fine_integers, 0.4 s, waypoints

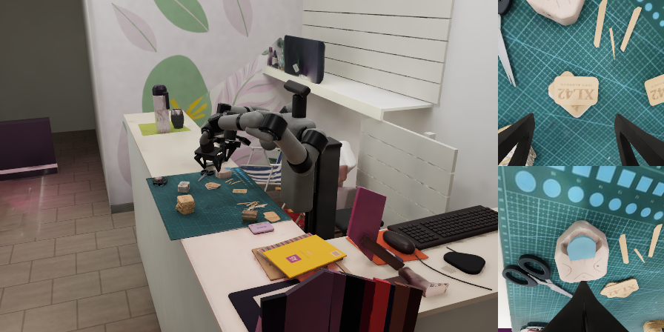R 248 -192 83, 23 15 -96, -26 96 8, 0. L 348 -84 91, -19 -17 -97, -66 75 0, 69. Camera 836 1696 771, -33 -88 -34, -94 35 0
24833,-19235,8339,-3690,28612,1691,0,34779,-8368,9079,10141,-27138,1358,6908

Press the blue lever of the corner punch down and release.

24799,-19191,8336,-3723,28625,1718,0,34793,-8444,4406,10075,-27171,1359,7026
